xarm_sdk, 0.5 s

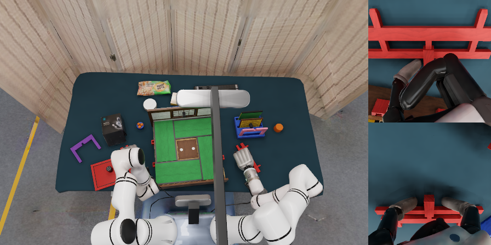R 317 -285 9, 14 -30 -94, 91 41 0, 38, tips 13 92 125, 4 126 151, -8 77 94, -25 82 77, -43 75 77. L 351 274 9, 12 -27 -96, 91 41 0, 29, tips 19 94 118, 44 119 142, 34 76 79, 51 74 70, 61 80 51. Camera 15 45 1238, 40 -2 -92, -3 -100 1
right.set_servo_cartesian([317.5, -285.0, 9.4, 179.8, 19.3, 114.1])
right.set_gripper_position(314)
right.move_thumb(13.4, 91.7, 124.9)
right.move_index(4.5, 126.4, 151.4)
right.move_middle(-8.0, 77.4, 94.1)
right.move_ring(-24.7, 81.5, 77.5)
right.move_little(-43.2, 75.5, 77.2)
left.set_servo_cartesian([351.4, 274.5, 8.8, -179.8, 17.0, 114.5])
left.set_gripper_position(245)
left.move_thumb(19.2, 94.4, 117.9)
left.move_index(44.4, 119.4, 141.9)
left.move_middle(34.3, 75.6, 78.9)
left.move_ring(51.0, 74.4, 69.8)
left.move_little(60.8, 80.4, 51.0)

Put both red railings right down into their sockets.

right.set_servo_cartesian([315.9, -285.6, 14.0, 180.1, 19.2, 114.1])
right.set_gripper_position(0)
right.move_thumb(14.1, 96.4, 114.4)
right.move_index(4.5, 114.0, 148.0)
right.move_little(-43.1, 75.5, 77.1)
left.set_servo_cartesian([351.2, 274.4, 14.1, -179.7, 17.0, 114.5])
left.set_gripper_position(0)
left.move_thumb(16.6, 96.8, 111.9)
left.move_index(43.7, 110.9, 139.0)
left.move_middle(34.3, 75.6, 78.8)
